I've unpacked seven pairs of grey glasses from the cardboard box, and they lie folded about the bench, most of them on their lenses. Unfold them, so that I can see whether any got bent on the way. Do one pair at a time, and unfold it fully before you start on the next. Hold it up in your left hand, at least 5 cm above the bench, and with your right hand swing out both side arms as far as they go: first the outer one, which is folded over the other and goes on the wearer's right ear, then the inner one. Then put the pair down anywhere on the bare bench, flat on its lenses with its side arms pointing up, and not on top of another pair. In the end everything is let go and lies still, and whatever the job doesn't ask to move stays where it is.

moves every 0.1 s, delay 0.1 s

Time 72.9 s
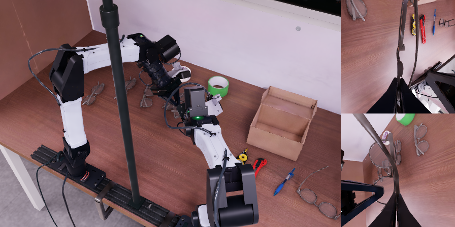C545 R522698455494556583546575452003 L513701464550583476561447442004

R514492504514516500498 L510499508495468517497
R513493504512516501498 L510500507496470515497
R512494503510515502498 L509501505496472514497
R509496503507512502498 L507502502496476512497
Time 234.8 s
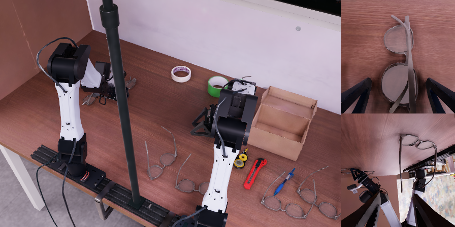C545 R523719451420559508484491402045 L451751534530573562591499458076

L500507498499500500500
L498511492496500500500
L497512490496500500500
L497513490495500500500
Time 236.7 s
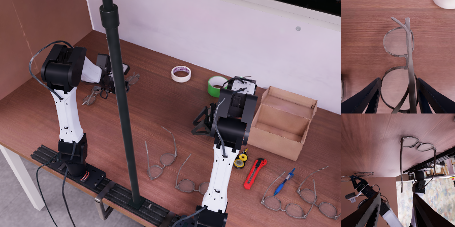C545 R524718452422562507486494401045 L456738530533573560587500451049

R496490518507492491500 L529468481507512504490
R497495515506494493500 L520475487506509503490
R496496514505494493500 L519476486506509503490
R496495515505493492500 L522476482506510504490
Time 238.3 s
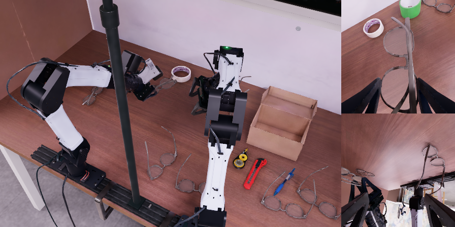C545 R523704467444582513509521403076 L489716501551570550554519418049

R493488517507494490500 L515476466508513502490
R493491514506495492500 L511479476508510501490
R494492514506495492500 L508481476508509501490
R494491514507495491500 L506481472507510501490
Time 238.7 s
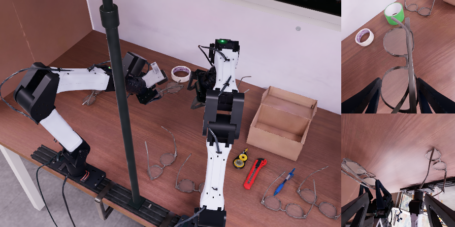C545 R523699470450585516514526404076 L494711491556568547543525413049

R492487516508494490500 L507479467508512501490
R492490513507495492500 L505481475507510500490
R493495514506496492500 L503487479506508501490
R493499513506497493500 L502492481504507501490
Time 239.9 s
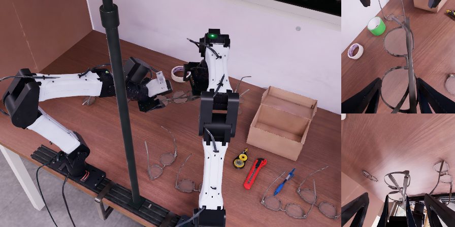C545 R520697477460588524524536410076 L499706475562568540524532408049

R493504502 L498494499
R493500502 L498494499
R493497503 L498494499
R493497502 L498495499
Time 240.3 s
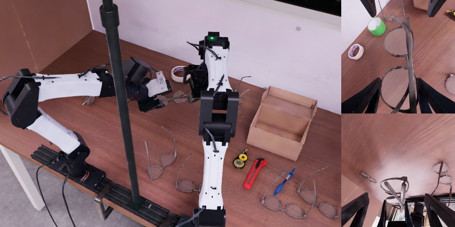C545 R520699477460589523524534409076 L499705475562567540524532409049

R493497502 L498497499
R493497503 L498497499
R493497502 L498498500
R493497502
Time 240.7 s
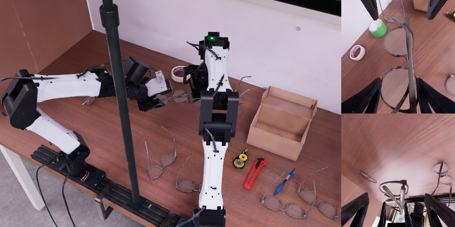C545 R520699477460589523524534409076 L499704475563566541524533409049

R493497502
R493497502
R493496502
R493496502
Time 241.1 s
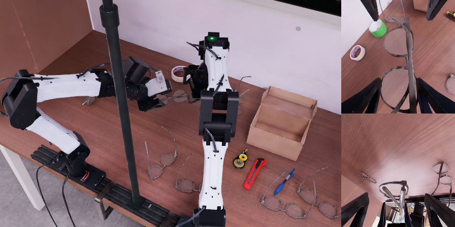C545 R520700477460589523524534409076 L499704475563566541524533409049

R495496501
R496496501 L499502499
R497496502 L499502499
R497496502 L499503499
R497496502 L499503499
R497496501 L499503499
R497496502 L499503499
R497496501 L499503499
R497496501 L499503499
R497496501 L499503499
R497496501 L499503499
R494501502500500499500 L499503499
R491506503 L500502500
R488508504501499499500
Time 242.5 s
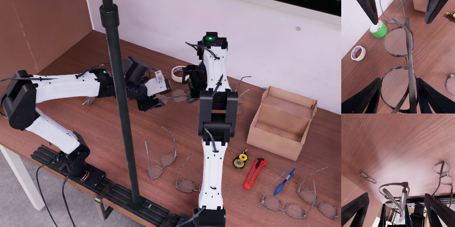C545 R519700478461589524524535409076 L499703475563566541524534409049

R487511503
R488510502
R489508502501500500500
R490507502
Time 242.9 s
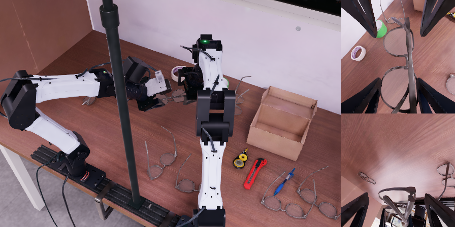C545 R515704479461589524525535410076 L499703475563566541524534409049

R491505500
R492501500
R493499499
R498497500502501500465
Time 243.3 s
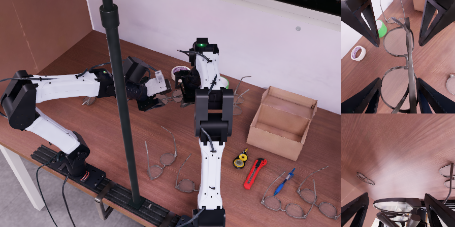C545 R513707479461589523525535410076 L499703475563566541524534409049

R502496500502501500465
R502494500503501500483
R502493499502501500493
R502493499502501500493
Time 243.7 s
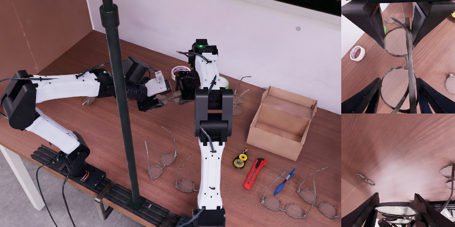C545 R513708479461589524525535410049 L499704474563566540523534409049

R502493500502500500493
R501493499 L500500501500499500528
R501493499 L500500501500499500528
R501493499 L500500501500500500517
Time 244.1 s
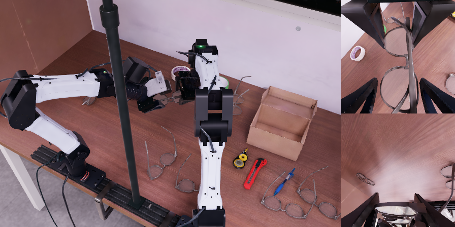C545 R513708479461589524525535410049 L499704474563566541523534409076

R501493500
R498492499 L499495499
R496492499 L498490498500500499500
R498492500 L493483494500500498500
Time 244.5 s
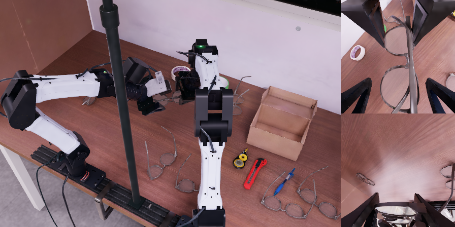C545 R513708479461589524525535410049 L498705474561568540523533409076

R500492500503499500490 L490474491500500496500
R506489500506498501490 L488468489496500494500
R512484501510496502490 L489466488493500493500
R519477500515494501490 L496475489486499493500
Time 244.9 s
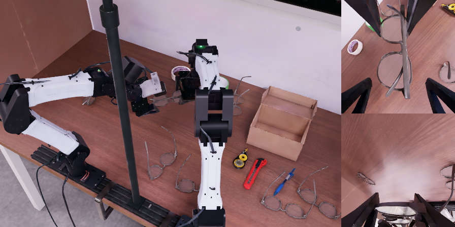C545 R514707479460588526526538411049 L492702470559572537522530407076

R526473500518493501490 L503484490481500494500
R528472496520491500490 L508487491478500494500
R526474494521490499490 L511489491476500494500
R523477489522489499490 L514483492475500494460
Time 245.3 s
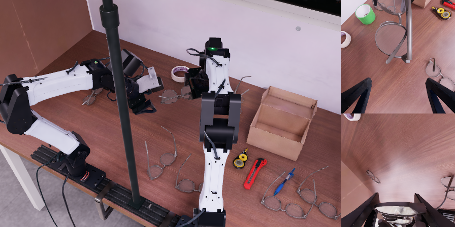C545 R523700480460582541530554422049 L491702467558578522524510403076

R520480486522488498490 L515478493475500493460
R513484482521487498490 L517473494476499492475
R506487481520485498490 L516472494476499492494
R495492482519483498490 L515472492475500492500
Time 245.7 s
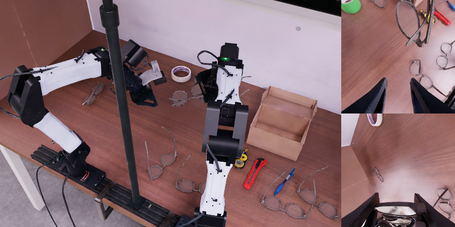C545 R530695475458572555539569439049 L494698466558581503527484405031

R488495484519482498490 L513473491475500492500
R481497485519480497490 L512474489475499492500
R478498486518480497490 L512474489476499491500
R481496490513485498490 L511478492482499492500
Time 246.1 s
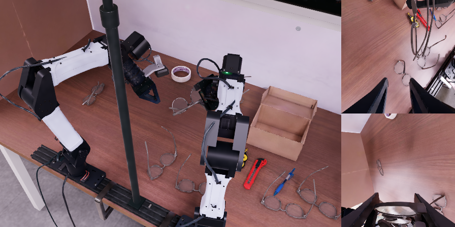C545 R527696471451563560550577460049 L496694463560578484528460413031

R486496492510488498490 L512485490487500493500
R489495494508491499490 L512491489490500494500
R489496495508492499490 L511494489491500495500
R490496496507493499490 L510497489491500496500
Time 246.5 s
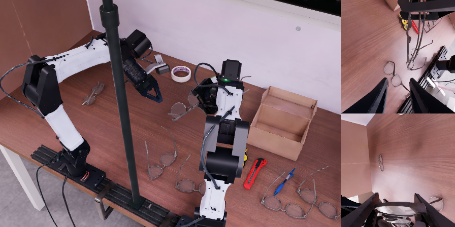C545 R525696469449560562555578470049 L498692461563574477528451418031

R490496496505494500490 L508500489492501498500
R491496497504494500490 L508502491494501498500
R491495498503495501490 L509503493497501498500
R492495499503496501490 L509503494498501498500
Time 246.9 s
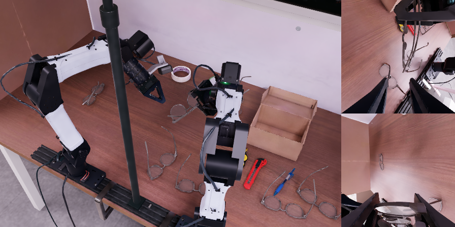C545 R524696468448559562556578473049 L501692460565572475527448419031

R492495499503496501490 L506501494
R492495499502496501490 L502500496
R492496499502496501490 L501500497
R493495499502496501490 L501500497
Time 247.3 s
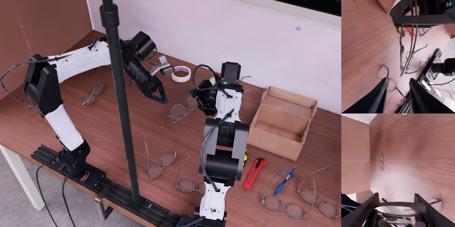C545 R524696468448559562557578473049 L502692459565572475526448419031

R493495499502496501490 L501500497
R493495499502496501490 L501500497
R493495499502497502490 L501500497
R493495499502497502490 L501500498
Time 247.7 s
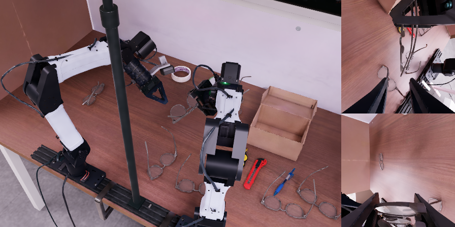C545 R524696468448559562557578474049 L502692459565572475526447419031

R494496499502497501490 L501500498
R494497500501497501490 L501499498
R495497500501497501490 L501499498
R495497500501498501490 L501499498
R495497500 L500499498
R495497500 L500499498
R496497500 L501499498
R496497500 L500499498
R497497500 L500499498
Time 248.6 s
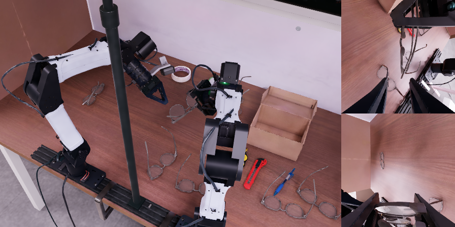C545 R523695468447558562557578475049 L502692459565571474526447420031

R497497500 L500499498
R497497500 L500499498
R497497500 L500499498
R496497500
R497497500
R498498500
R499498500
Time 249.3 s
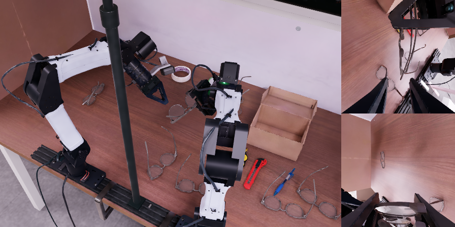C545 R523695468446558561557579476049 L502692458565571473526446420031

R499498500
R499498501
R499498501
R500498501
R500498501
R500498501
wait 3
R501499500 L504505500501500500500
R502500500 L508511500502500502500
L512514499
L514516499501500502500
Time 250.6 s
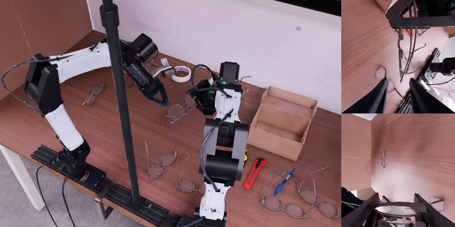C545 R522695468446557561557579476049 L504694457565571473524447419031

R502500500 L512517499
R502500500 L511516498499499503500
R502500500 L509513498
R502500500 L509511499
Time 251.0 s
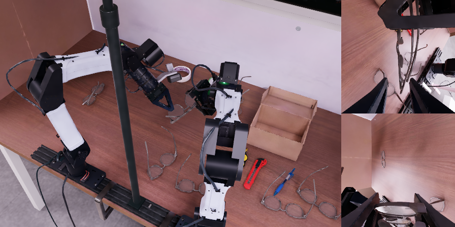C545 R522695468446557561556579476049 L508698455564571471523446419031

L507509501
L506508501
L504504501500499501470
L503501500499500501470
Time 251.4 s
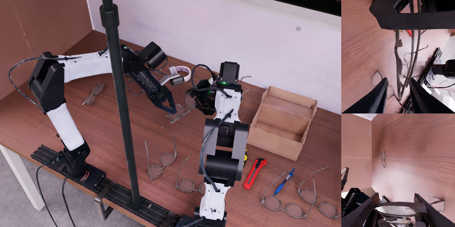C545 R522695468446557561557579477049 L509699454564571471523446419010

L503501501499500500491
L503500501
L503500501
L503500501
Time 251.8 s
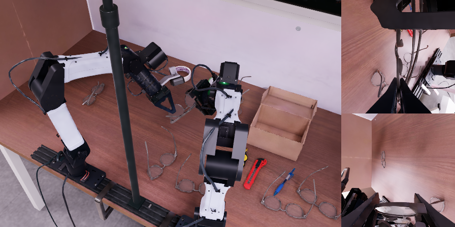C545 R522695468446557561557579477049 L509699454564571471525445420004

R500501500499500500528 L503500501
R500501500499500500528 L503500501
R500501500499500500517 L503499501
L502497501
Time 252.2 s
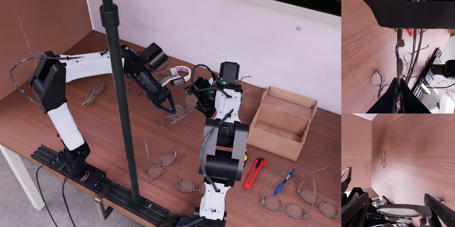C545 R522695468446557561557579477075 L510700454563571470524445420004

R505490498502501499500 L502498503502500500497
R509479497505501499500 L501501504503499500497
R515470491506501499500 L501499505503498500497
R519465487506501498500 L501498506503498500497
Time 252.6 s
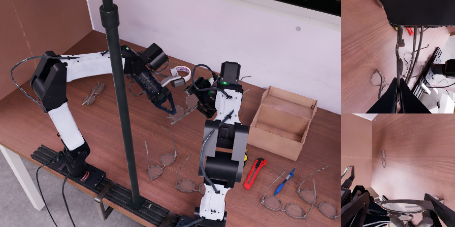C545 R524692466446557562557579477075 L510701454563572469524445420004

R516471478505501498500 L505490513500495499497
R512479472504501498500 L509483519498493497497
R506487479 L509482518498493497497
R500499484502505498461 L505482519495489498497
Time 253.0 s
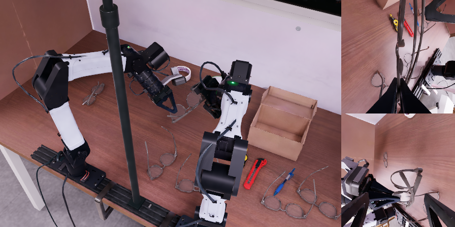C545 R528683458448555566558579480075 L511699457564571470526444421004

R495510487501509497461 L502484520491486500497
R492518491499510497482 L501489516490485501497
R491519497497509498500 L501493511491487501497
R493522503495508499500 L501496506492489501497
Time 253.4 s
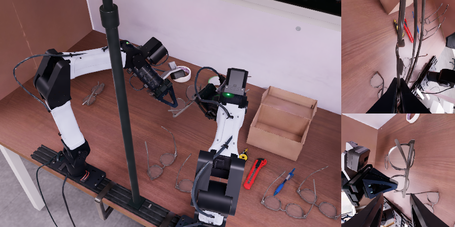C545 R525685454453552571560578482037 L511698460566570471535438430004

R498521503495507500500 L501496506495491501497
R499517504495505500500 L500497505496493501497
R499514505496504500500 L500498505498495500497
R498513506497503500500 L500497505499496500497
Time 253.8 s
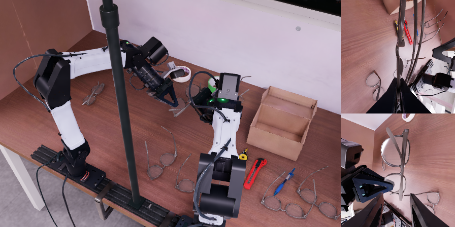C545 R524688455455554571559578478037 L511698460566569471538435434004

R498516506496502500500 L499498505499496500497
R498518506495502500500 L499498505500496500497
R497519507494502500500 L499498505500497499497
R499518505494502500500 L499498505500497499497
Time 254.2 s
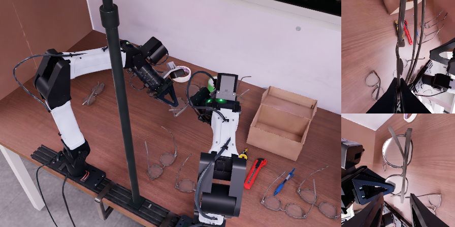C545 R522689456455554571559578479037 L512697460567569471539435435004

R500516504495502500500 L499498505500497500497
R501513503496502500500 L499498505500497500497
R501513503496502500500 L499498505500497500497
R501513503496502500500 L499498505500497500497
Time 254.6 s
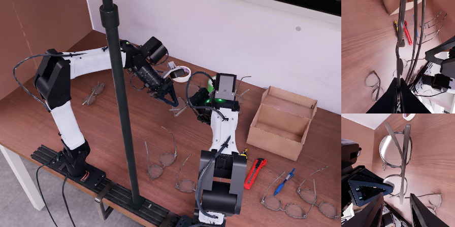C545 R522690457455554571559578478037 L512697460567569471539435435004

R501512503496502500500 L499498505500497500497
R501513503496502500500 L499498505500497500497
R501513503496502500500 L499498504
R501513503496502500500 L499498503
R501512502495502500500 L499498502
R501512503495502500500 L499498502
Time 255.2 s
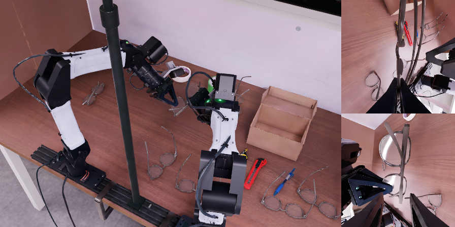C545 R522691457455554571559578478037 L511697461567569472540435436004

R501510502496502500500 L500498502
R501508501497502500500 L500498502
R501507501497502500500 L500498502
R500507501497502500500 L500499501
R500507501497502500500 L500499501
R500507501
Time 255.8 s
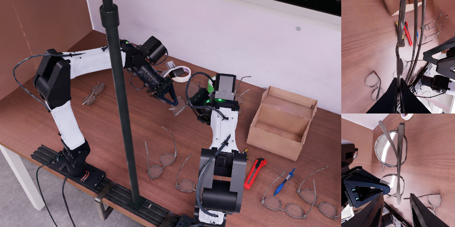C545 R522692457455555570559577477037 L512697461567569472540434436004

R501507501
R501507501
R501507501
R501507501
R501507501
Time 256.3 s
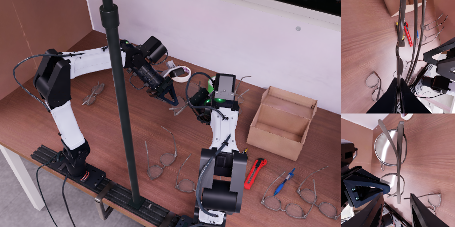C545 R522692457455555570559577476037 L512697461567569473541435436004

R500507501
R500505500
R500503500
hold
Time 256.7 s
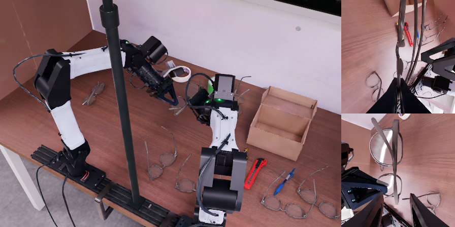C545 R522693457456557570559577474037 L512697461567569473541435436004

hold
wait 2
R498506503 L500500500
R497511507498499500500
R495512510499499501500
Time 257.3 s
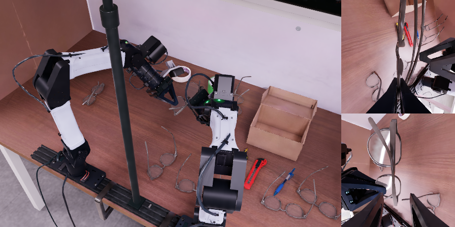C545 R522695458456557569559577474037 L511697461567569473541435436004

R494510511
R493506510
R493505508501500501500
R495505506
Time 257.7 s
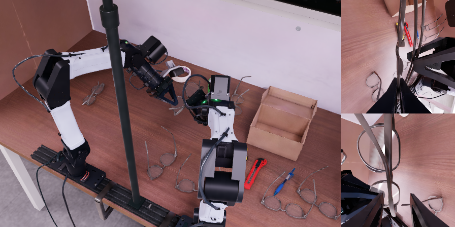C545 R519698462454556569558578475037 L511697461567569473541435436004

R496504504
R499498502502501500463
R501492500503501499463
R503493499502501499488
